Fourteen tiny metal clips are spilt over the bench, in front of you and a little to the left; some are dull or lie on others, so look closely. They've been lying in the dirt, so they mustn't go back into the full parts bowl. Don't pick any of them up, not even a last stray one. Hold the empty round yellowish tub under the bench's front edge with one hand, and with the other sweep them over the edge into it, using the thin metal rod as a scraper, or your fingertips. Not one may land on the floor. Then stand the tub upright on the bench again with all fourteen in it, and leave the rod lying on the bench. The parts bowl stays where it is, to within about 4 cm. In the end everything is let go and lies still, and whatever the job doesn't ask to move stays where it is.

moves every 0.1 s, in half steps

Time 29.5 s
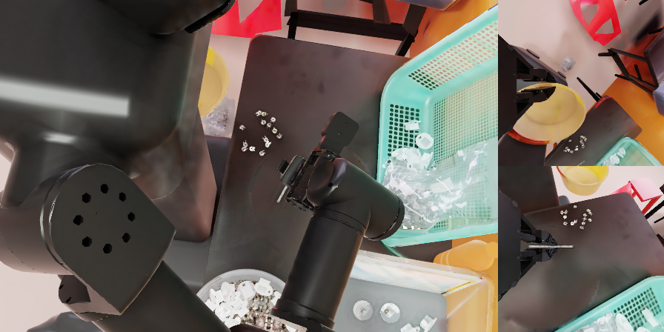C571 R522738324488594532584527452003e505653239 L453744400551586493544467416007e403609407

R492502534505512512498e512500519 L493590496
R497504529504510509498 L499590495
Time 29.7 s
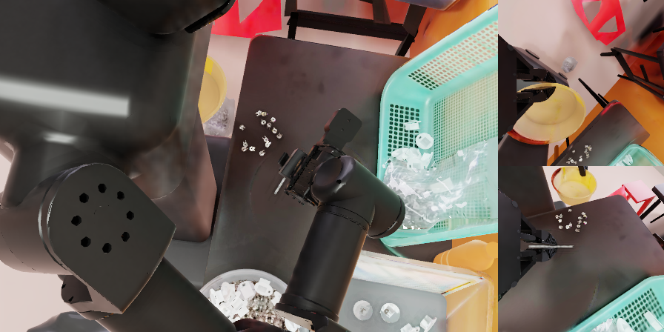C571 R522738327486593534581530450003e506653240 L452751400551586493543467416007e404616408

R495502529504510509498 L521582496
R491502532506512510498 L536574493e533580519
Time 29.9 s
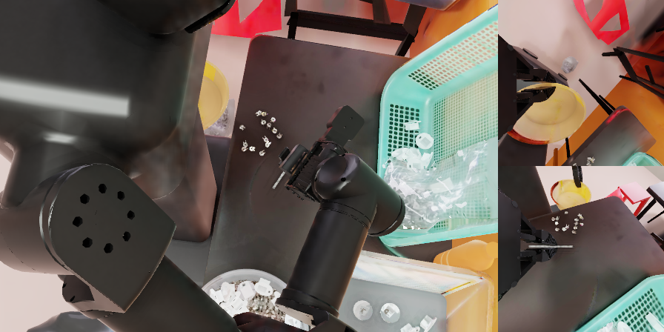C571 R522738330484592536578534447003e506654242 L454761400551586493544467416007e406626407

R491502532506512510498 L563550488e537562535
R491504527504510509498 L578532485
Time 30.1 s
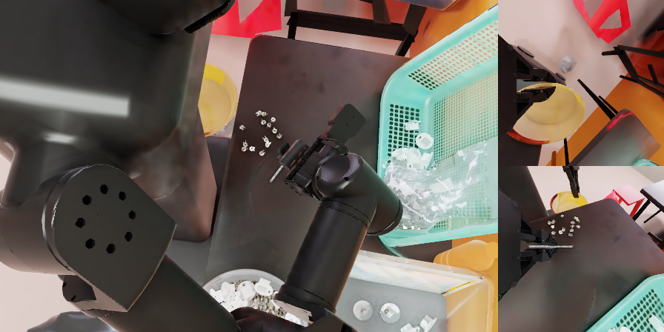C571 R521738333483591538575538445003e505655244 L460766399551586494544468416007e410631411

R493506524502508508498 L589510478
R491508520503506506498 L592496477
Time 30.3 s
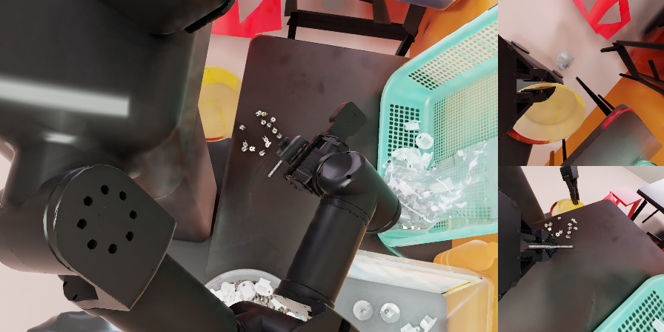C571 R520738336482590540572540444003e505656245 L468767397551586493544468416007e412634412

R493510517502506504498e501502505 L588488468
R492510514502504504498e503500506 L585484461e521520519
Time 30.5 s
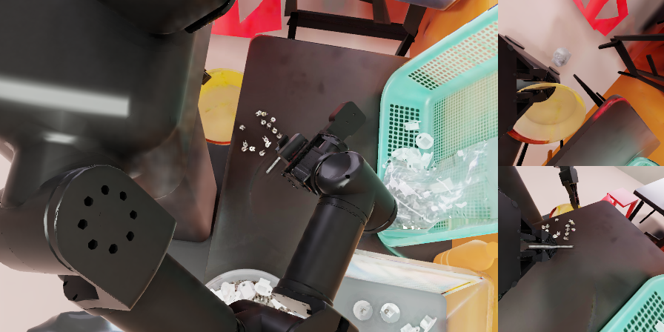C571 R519739338481589541570542443003e505657246 L476766395551586494544468416007e413636414

R493512505 L567484456e519518515
R495512504 L553484452
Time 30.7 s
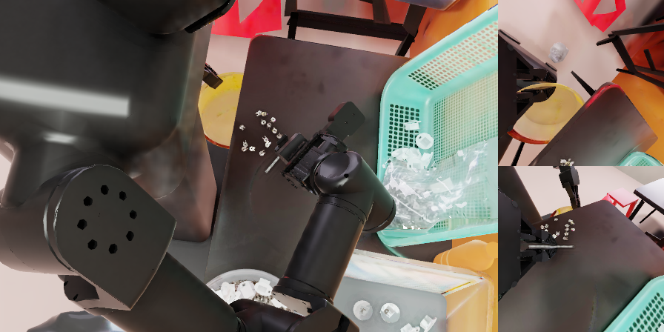C571 R519740338481589542570542442003e505657246 L483764391551586494544468416007e415637415

R494510503 L536486454
R491508504 L531486458
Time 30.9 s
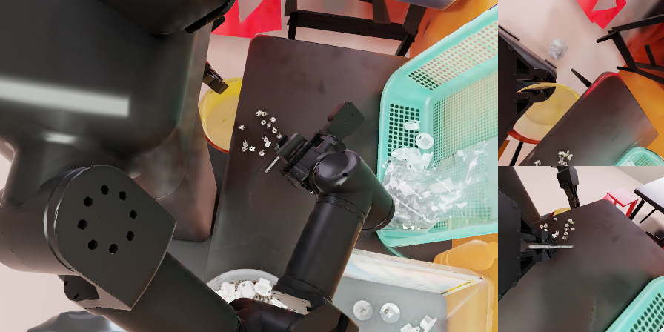C571 R519740338481589542570542442003e505657246 L485763388551586493544467416007e415638415

R494506503 L521490468
R495506501 L516492477
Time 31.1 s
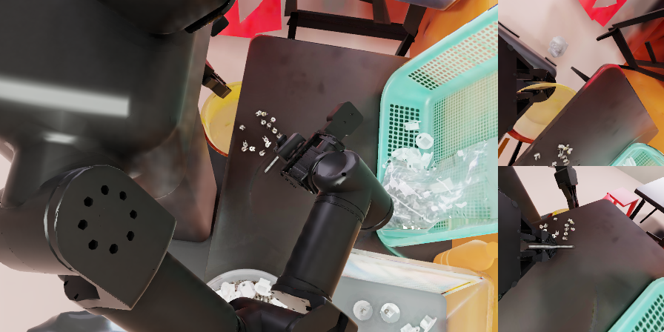C571 R519741339481589541570542442003e505657247 L487762384551586493544467416007e415639414

R496504500 L510496487e508506507
R496504500 L507498492e507504508
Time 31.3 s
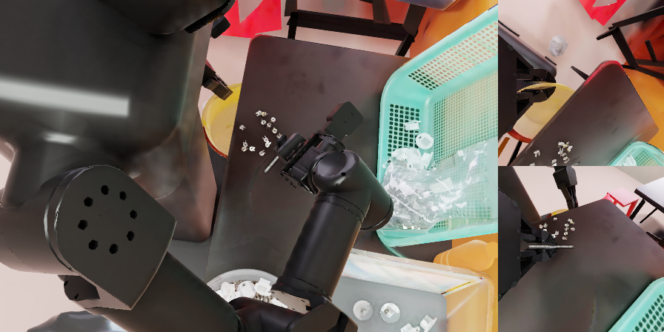C571 R519741339481589542570542443003e505657247 L488762383551586493544467416007e416639414

R496502500 L504498498
R496502500
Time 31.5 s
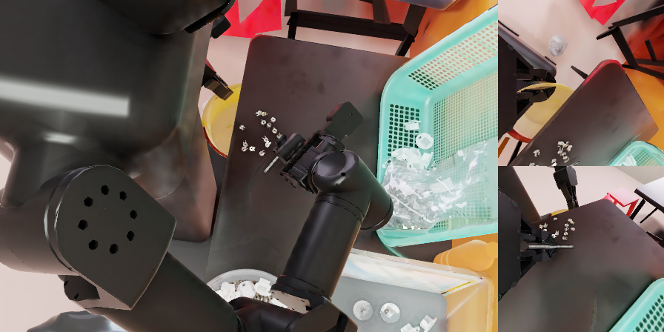C571 R519741339481589542570542442003e505657247 L488762383551586493543467416007e416640415

hold
hold
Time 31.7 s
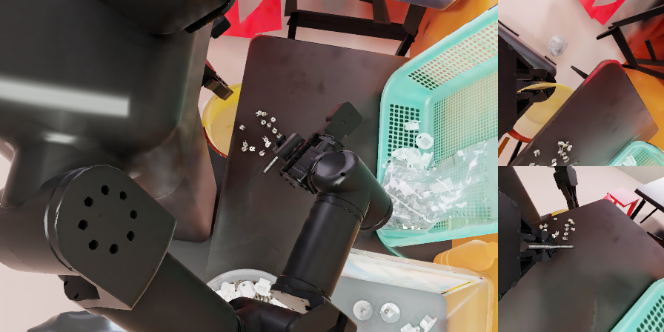C571 R518741339481589542570542442003e505657247 L488762383551585493543467416007e416640415

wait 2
R496502502
R493504505
R485504514
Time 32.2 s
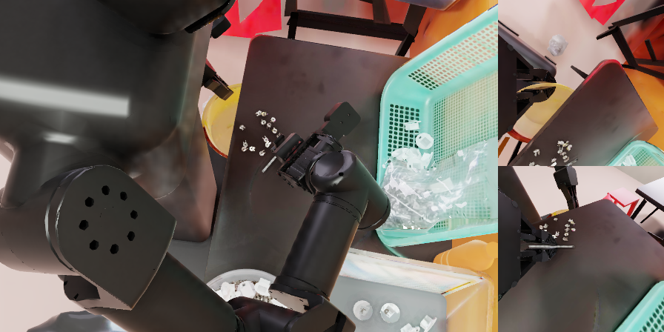C571 R518742339481589542570542442003e505658247 L488762383551585493543467416007e416640415

R479504520
R473502523
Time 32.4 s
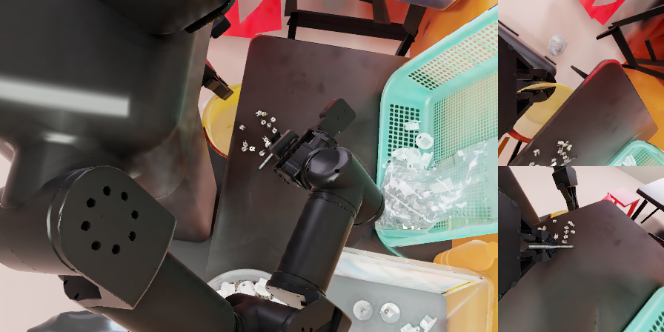C571 R515742341481589541570542442003e504659248 L488762383551585493543467416007e416640415

R471500522
R472498525
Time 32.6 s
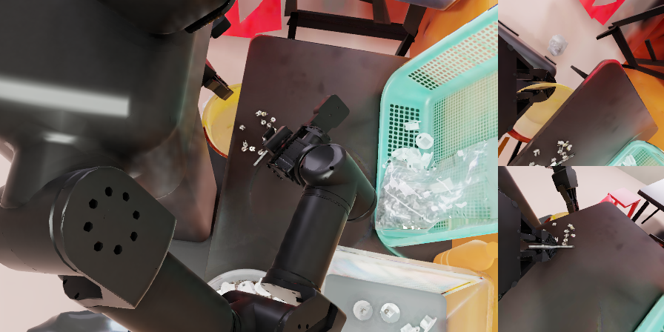C571 R513743343481589541570542442003e502660249 L488762383551585493543467416007e416640415

R472498525
R472498525
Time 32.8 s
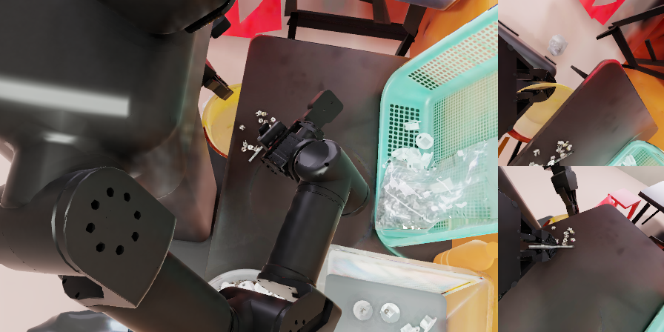C571 R511742345481589541570542442003e502661250 L488762383551585493543467416007e416640415

R470498524
R470498524
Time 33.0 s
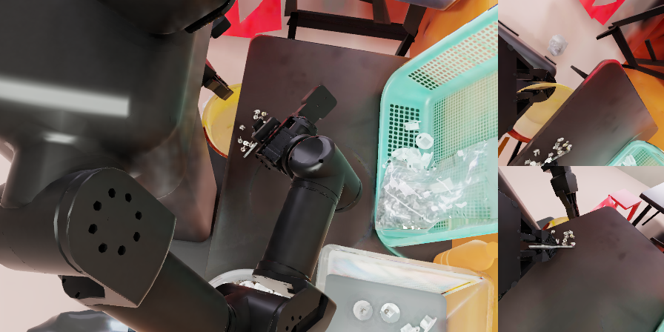C571 R508742347481589541570542442003e501662252 L488762383551585493543467416007e416640415

R472498525
R472498525
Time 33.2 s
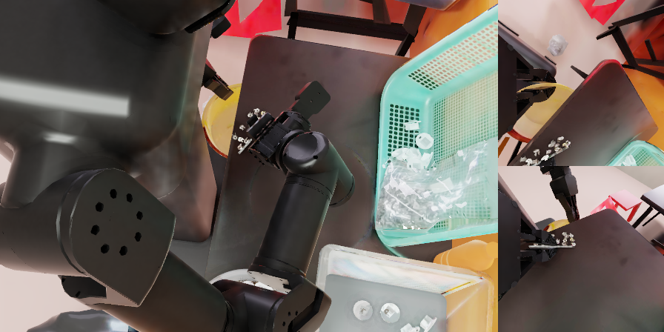C571 R504742350481589541570542442003e499664253 L488762383551585493543467416007e416640415

R472498525
R470498524
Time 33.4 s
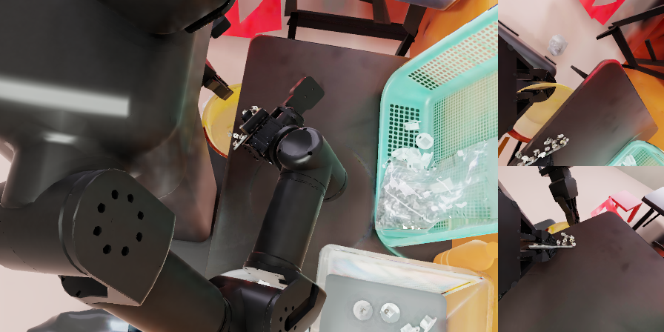C571 R502742352481589541570542442003e498664254 L488762383551585493543467416007e416640415

R470498524
R472498525
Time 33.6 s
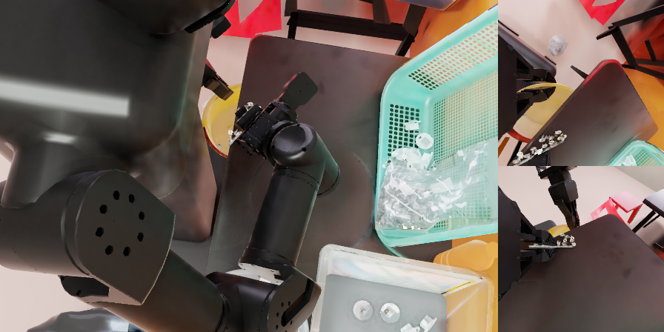C571 R499742354481589541570542442003e497666256 L488762383551585493543467416007e416640415

R472498525
R472498525
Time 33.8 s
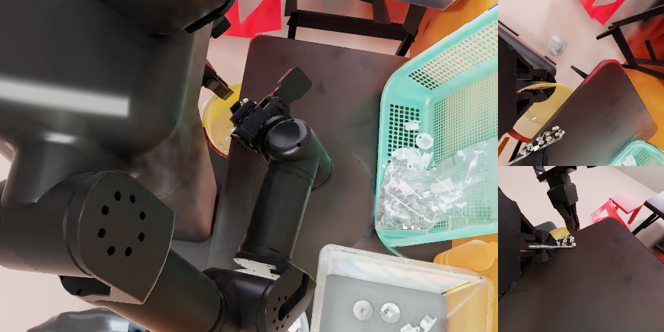C571 R496742357481589541570542442003e496667258 L488762383551585493543467416007e416640415

R471500522
R471498522
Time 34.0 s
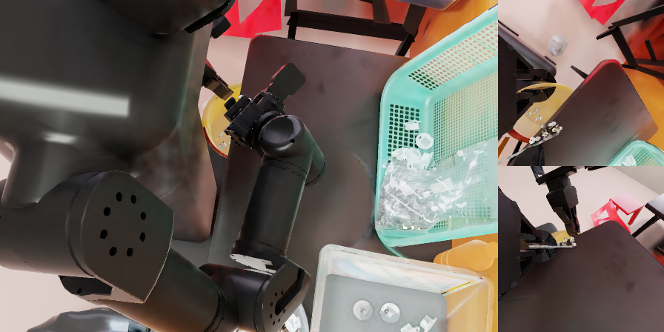C571 R493742359481589541570542442003e494668259 L488762383551585493543467416007e416640415

R471500522
R472498525
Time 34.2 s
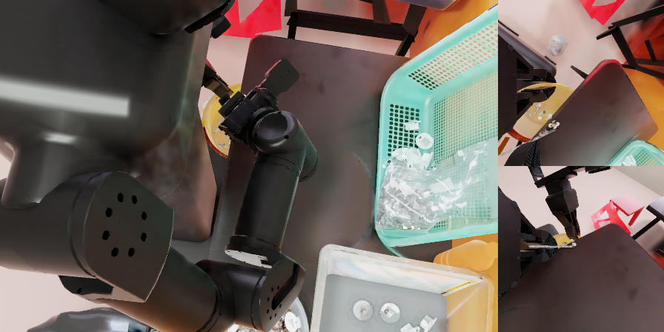C571 R490742362481589541570542442003e493669261 L488762383551585493543467416007e416640415

R472498525
R476498521
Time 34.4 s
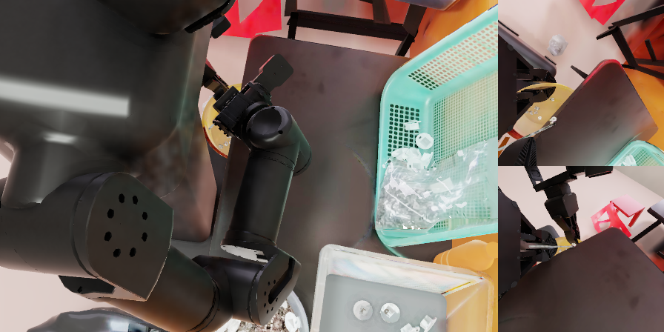C571 R488742363481589541570542442003e492669262 L488762383551585493543467416007e416640415

R479496516
R501482503
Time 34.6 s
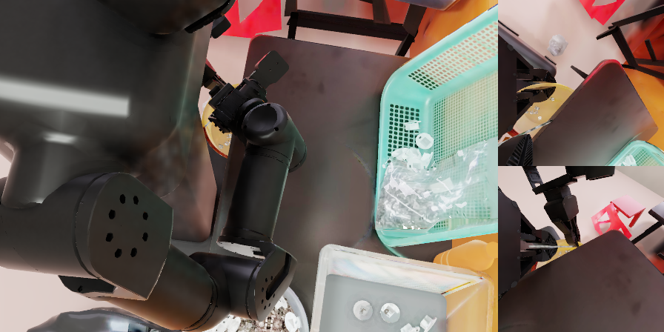C571 R486741365480589541570542442003e491670263 L488762383551585493543467416007e416640415

R518466492
R543452481
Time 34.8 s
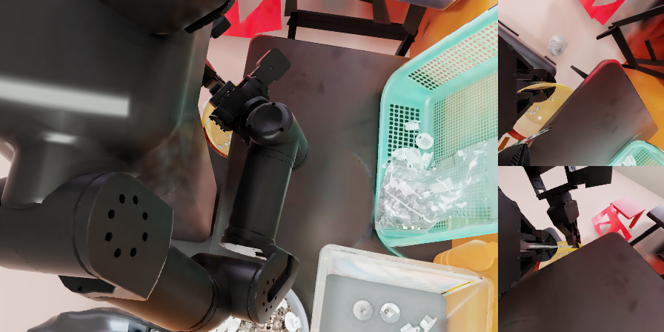C571 R487738364479589541570543443003e492669262 L488762383551585493543467416007e416640415

R558446471
R553454475
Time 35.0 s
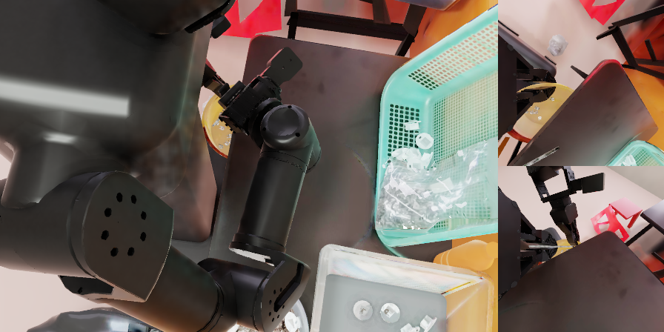C571 R491734362479589541570543443003e494668261 L488762383551585493543467416007e416640415

R541466482
R521482491
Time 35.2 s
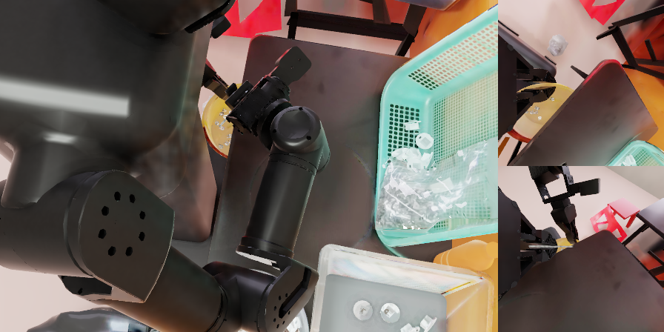C571 R495730360480589541570543443004e496667259 L488762383551585493543467416007e416640415

R511494497
R505498499
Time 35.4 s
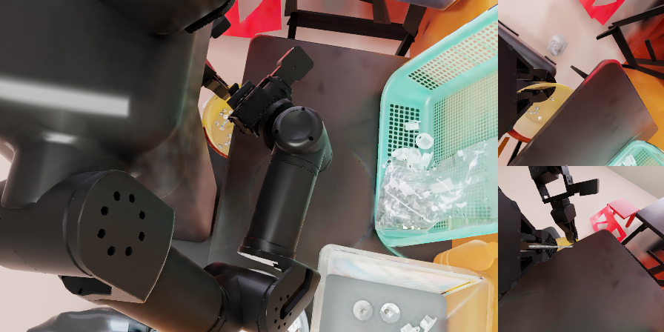C571 R496729359480589541570542443004e497666259 L488762383551585493543467416007e416640415

R503498499
R503498499
R504498500
R504498500
R503500499
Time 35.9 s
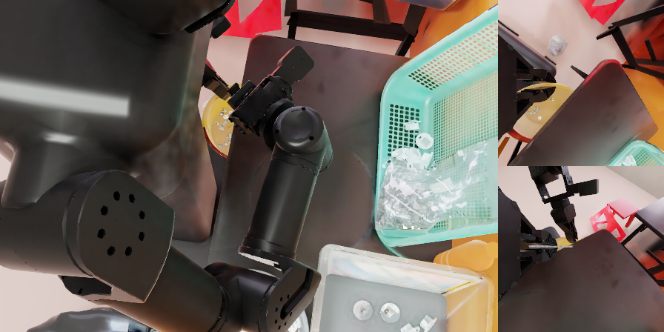C571 R496729359481589542570542443004e497666259 L488762383551585493543467416007e416640415

hold
hold
R502500497 L493504508
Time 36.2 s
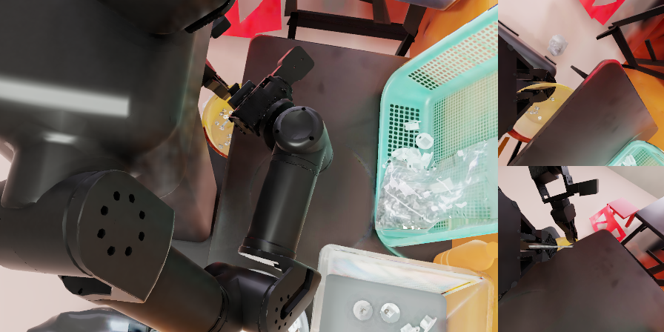C571 R496729359481589541570542442004e497666259 L488762383552585493543467416007e416640415

R505502491498498499498 L489506515
R509504484498496496498 L478512531
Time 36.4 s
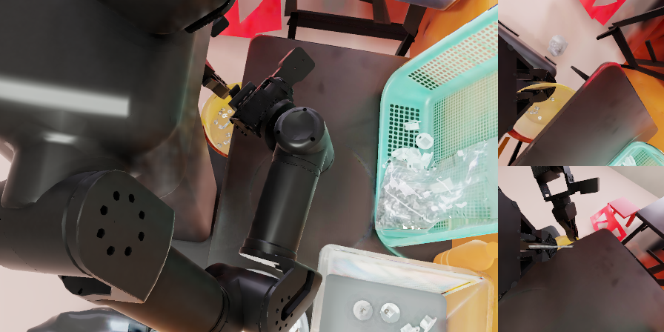C571 R497729359481589541571542443004e497666258 L488762384552585492543466416007e416639415

R512506479496494495498 L473514542
R517508471495490493498 L457516551
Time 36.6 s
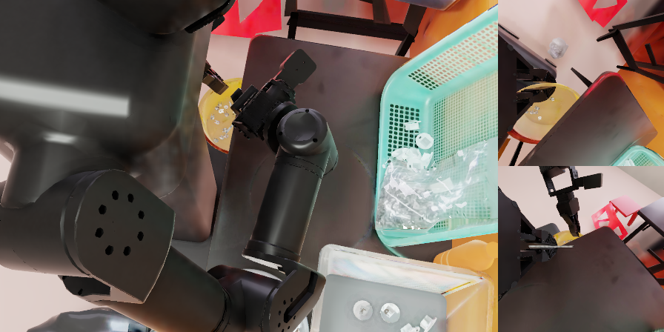C571 R498730356482590539572540443004e498665258 L485763387552585492543466416007e416638416

R519508467496488491498 L446516550
R522510462496488491498 L427516546
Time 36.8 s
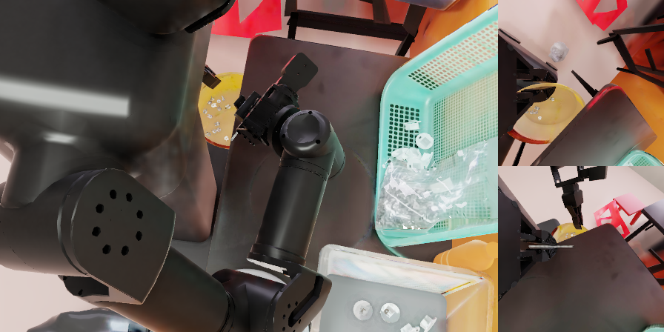C571 R501731352483591537577536447004e500664256 L479765393552585492543466416007e415636416

R522510462496488491497 L419514541
R523510460494488490498e528474479 L410510529
